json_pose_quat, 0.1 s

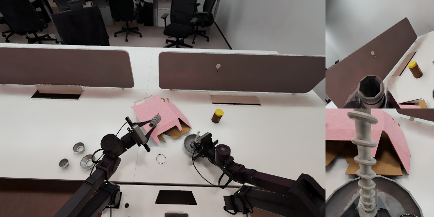R 271 -110 91, 77 54 -35, 58 -82 0, 17. L 246 119 296, 59 -79 17, -60 -57 -55, 26. Camera -100 75 817, 64 0 -77, 2 -100 2
{"right": {"position": [0.271, -0.110, 0.091], "rotation": [0.172, -0.784, -0.248, -0.542], "gripper": 0.017}, "left": {"position": [0.246, 0.119, 0.296], "rotation": [0.126, 0.467, -0.444, 0.754], "gripper": 0.026}}

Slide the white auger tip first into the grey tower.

{"right": {"position": [0.269, -0.111, 0.103], "rotation": [0.172, -0.786, -0.249, -0.539], "gripper": 0.008}, "left": {"gripper": 0.015}}
